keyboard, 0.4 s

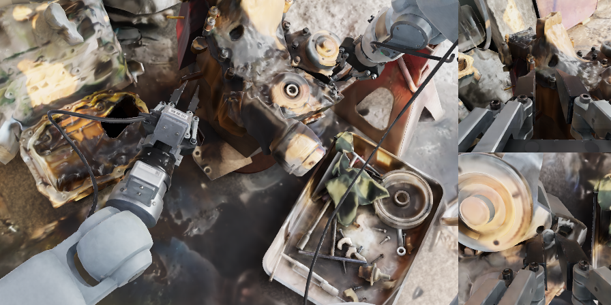R 220 858 549, -25 95 20, 78 32 -53, 13. L -64 698 424, 29 18 94, 90 27 -33, 20. Camera 1195, 0 92 40, 100 0 0

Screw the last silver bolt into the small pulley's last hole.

R> a2 f6 w1 e1 x13
